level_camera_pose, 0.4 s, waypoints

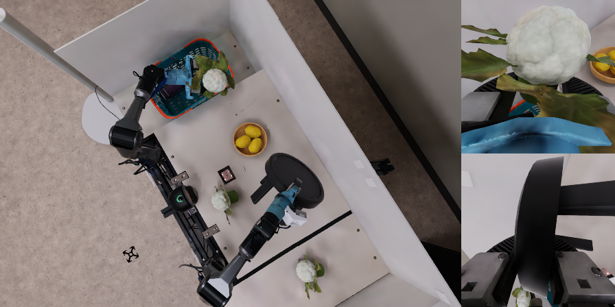R 238 1168 5, 54 61 59, -36 79 -49, 35. L -73 1219 427, 89 43 11, -2 30 -95, 58. Camera 1597, 0 99 10, 100 0 0
R560792251554561559464579451035 L482805357589543511498530405058

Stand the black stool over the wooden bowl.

R555777259558526577489596476000 L482805357589543511498530405018
